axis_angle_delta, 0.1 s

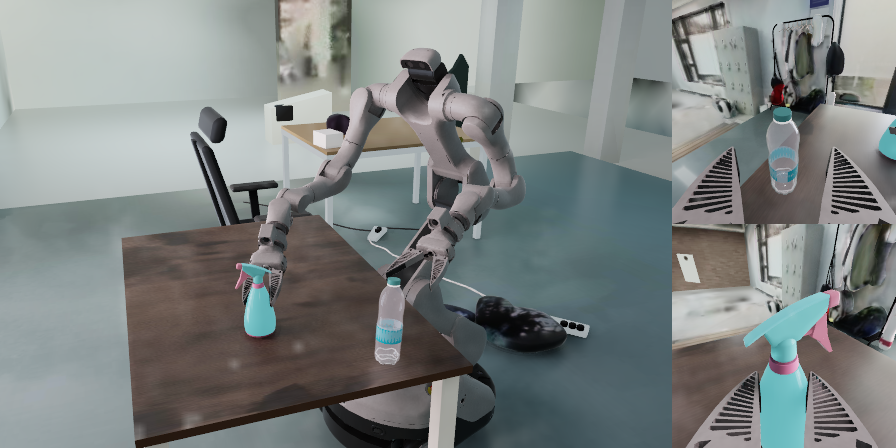R 735 99 99, 67 61 -43, 67 -74 0, 64. L 472 399 187, 93 19 -33, 19 -98 -3, 119. Base. Camera 1505 1319 838, -61 -71 -34, -76 65 0

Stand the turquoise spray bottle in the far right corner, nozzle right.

right position: 0.0 0.1 0.4; gripper: 5.5
left position: 0.0 0.0 0.0; gripper: 12.0
base: 0.0 0.0 0.0
